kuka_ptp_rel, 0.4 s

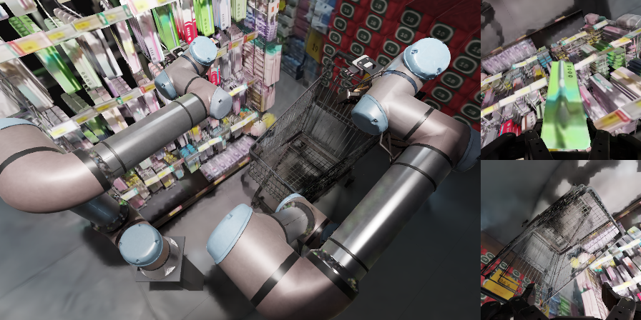R joints 44 -127 111 -95 -70 -41, 372 -365 1230, 49 -2 -87, 2 100 -1, 88. L joints 51 -92 102 -107 -54 -48, 570 213 1137, 46 39 -80, -28 92 29, 60. Camera -189 -16 1797, 54 2 -84, 0 -100 -2

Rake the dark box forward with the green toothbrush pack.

L: PTP_REL {A1 -3.40, A2 2.78, A3 14.43, A4 -13.54, A5 1.39, A6 13.77}
L: GRIP(39.4)
